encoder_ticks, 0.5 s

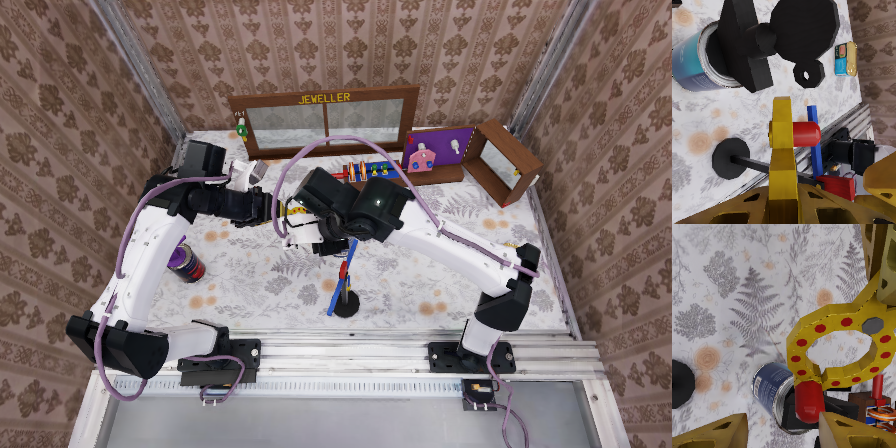R joints 64 97 111 -72 6 -43, 187 52 297, 31 44 -84, 89 18 42, 30. L joints -17 71 80 -69 42 -20, 233 131 298, 19 -74 -64, -20 -67 71, 10. Camera -172 -22 947, 50 4 -86, 2 -100 -4
2776,3149,3310,1230,2120,1563,30,1849,2856,2964,1266,2527,1826,10

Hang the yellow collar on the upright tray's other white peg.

2776,3151,3310,1230,2122,1566,30,1845,2855,2959,1263,2563,1828,0
